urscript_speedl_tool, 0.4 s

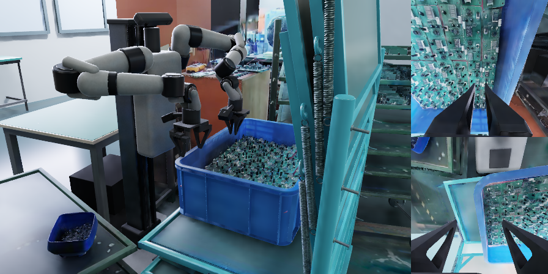R -45 403 991, -1 100 -1, 59 2 81, 89. L 110 437 1257, -4 100 0, -88 -3 48, 19. Camera 666, 0 34 94, 100 0 0

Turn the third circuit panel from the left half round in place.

speedl(in_tool([0.000, 0.000, 0.000, 0.00, 0.00, 0.00]), a=5) # right
rq_move(4) # right
speedl(in_tool([0.121, 0.020, 0.085, -0.06, 0.07, 0.03]), a=5) # left
rq_move(200) # left
